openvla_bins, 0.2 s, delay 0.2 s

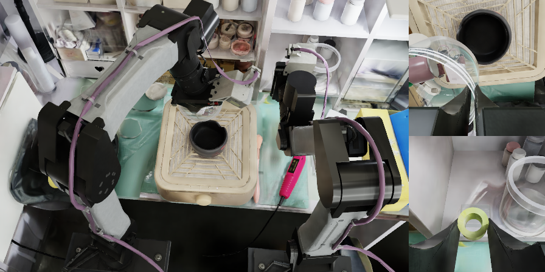R 205 -154 946, 9 -76 64, 100 7 -5, 32. L -18 -59 809, 34 48 81, -26 87 -41, 4. Camera 863, 0 -53 -85

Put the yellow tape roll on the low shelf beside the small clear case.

128 121 136 128 128 128 0 128 128 128 128 128 128 0
